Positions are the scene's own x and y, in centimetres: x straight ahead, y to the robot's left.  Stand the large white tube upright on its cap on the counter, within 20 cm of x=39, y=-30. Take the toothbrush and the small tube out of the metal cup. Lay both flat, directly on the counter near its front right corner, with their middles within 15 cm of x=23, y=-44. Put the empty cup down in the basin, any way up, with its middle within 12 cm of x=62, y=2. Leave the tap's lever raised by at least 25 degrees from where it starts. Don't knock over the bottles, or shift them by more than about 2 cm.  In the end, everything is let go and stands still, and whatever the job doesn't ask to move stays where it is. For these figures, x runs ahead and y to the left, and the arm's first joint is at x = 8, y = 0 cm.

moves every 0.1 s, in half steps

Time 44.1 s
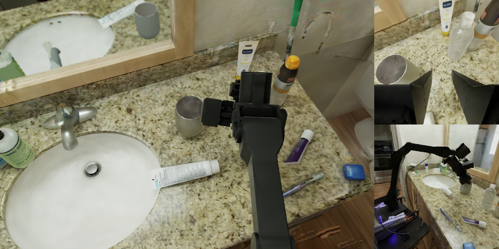C559 R529655353501574567599509490032

R475500510496492496500
R473500510496492496500
R473502510496492496500
R473504510498492498500
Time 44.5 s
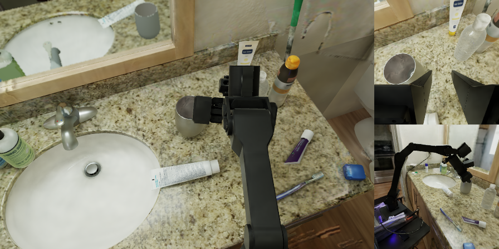C559 R524655355499576566600507494032

R473504510498492498500
R475504510496492496500
R477502510496492496500
R479502508498494498500
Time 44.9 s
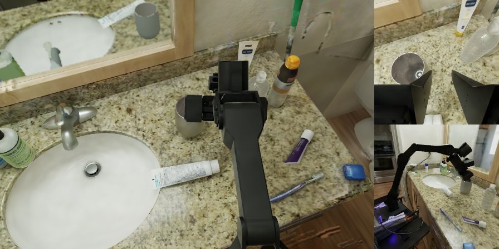C559 R519656356497577564600505500032

R481504508498494498500
R483504507
R484502505498496498500
R490502503
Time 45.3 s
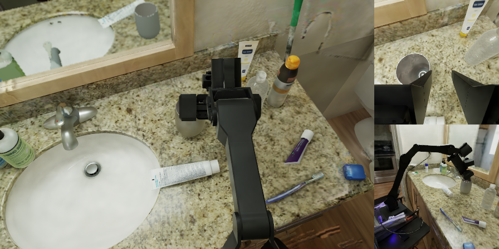C559 R515656358495578563600504503032

R492502503498496498500
R492504505
R488502505500496498500
R488502505
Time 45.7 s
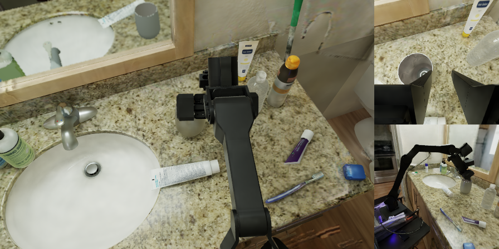C559 R513656359495578562600503505032

R490502503498496498500
R492500503
R492502503
R490502503498498500500
